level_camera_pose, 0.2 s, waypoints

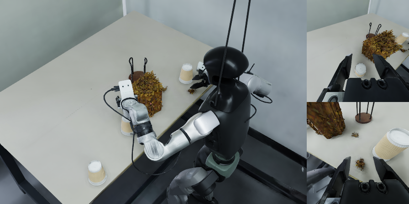R 198 1085 1133, -78 60 20, 25 0 97, 53. L -109 934 900, -22 49 84, 97 -1 26, 50. Camera 1145, 0 73 68, 100 0 0
R549771533422560520525500597053 L473734475478549584597499526050

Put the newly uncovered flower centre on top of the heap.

R550775532422560519525501597052 L473734475479549584597498525050
